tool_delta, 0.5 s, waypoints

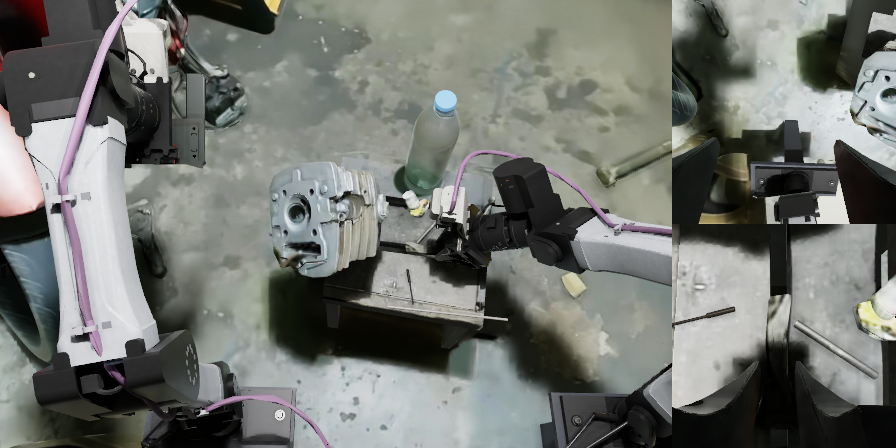R 172 841 336, -77 62 14, 16 -2 99, 25. L -217 570 351, 1 89 45, 100 0 0, 87. Camera 872, 0 91 41, 100 0 0

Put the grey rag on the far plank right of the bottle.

R519503493498506495475 L500500500
